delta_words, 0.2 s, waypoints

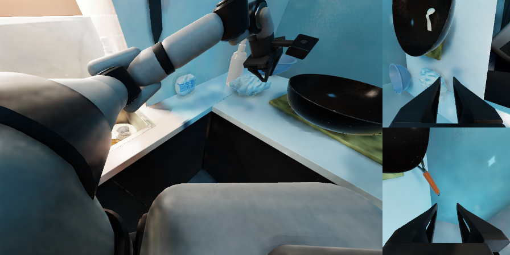R 596 75 157, 86 13 50, 4 -98 19, 41. L 255 156 395, 55 83 11, -63 50 -60, 25. Base. Camera 311, 0 72 70, 100 0 0

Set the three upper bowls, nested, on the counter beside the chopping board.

R right 0 tipaway 0 open 1 L left 26 down 5 away 6 tipnear 2 ccw 4 tipleft 2 open 1 B500500500
